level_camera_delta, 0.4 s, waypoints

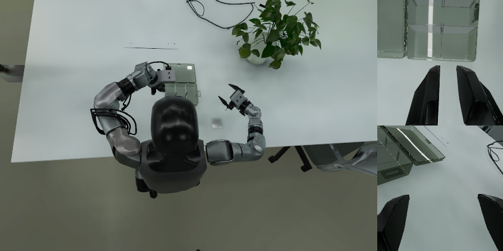R 303 807 392, -62 32 72, 60 -39 70, 67. L 13 806 384, 46 89 4, 9 0 -100, 16. Camera 926, 15 95 26, 99 -16 0

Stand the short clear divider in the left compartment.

done
